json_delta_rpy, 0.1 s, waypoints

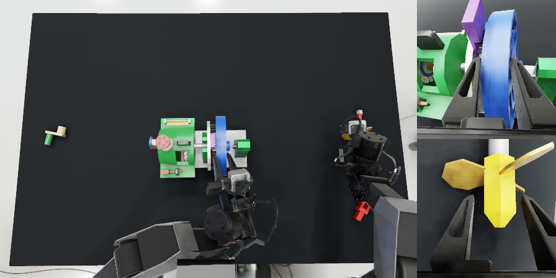R 425 -449 37, 50 -46 -74, -2 -86 52, 44. L 370 -29 167, 91 22 -34, 15 -96 -21, 27. Camera 325 3 853, 14 0 -99, 0 -100 0

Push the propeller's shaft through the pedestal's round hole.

{"right": {"position": {"x": 0.3, "y": 0.4, "z": 0.5}, "rotation": {"roll": 0.2, "pitch": -0.6, "yaw": 0.3}, "grip": 0.42}, "left": {"position": {"x": -0.2, "y": 0.3, "z": 0.0}, "rotation": {"roll": 0.0, "pitch": 0.0, "yaw": 0.1}, "grip": 0.00}}
